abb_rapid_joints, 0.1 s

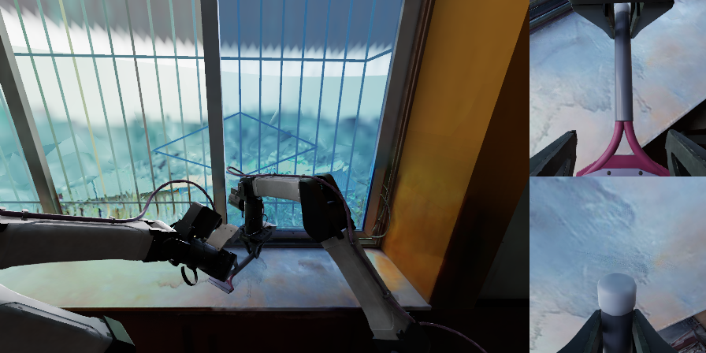R joints 41 135 123 -79 0 76, 341 19 89, -2 -1 -100, -57 -82 2, 17. L joints -40 60 32 -18 -4 -4, 239 94 133, 58 -40 -71, -57 -82 0, 58. Camera -254 5 552, 95 -3 -31, -2 -100 2
T_ROB_R: MoveAbsJ [41.1,135.1,123.1,-79.3,0.0,76.2], vmax, fine, tool0;
T_ROB_R: g_MoveTo 17.0;
T_ROB_L: MoveAbsJ [-40.2,60.3,32.4,-17.6,-4.0,-3.6], vmax, fine, tool0;
T_ROB_L: g_MoveTo 58.0;

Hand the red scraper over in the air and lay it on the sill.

T_ROB_R: MoveAbsJ [41.1,134.5,122.8,-78.8,0.0,76.1], vmax, fine, tool0;
T_ROB_R: g_MoveTo 0.0;
T_ROB_L: g_MoveTo 57.8;
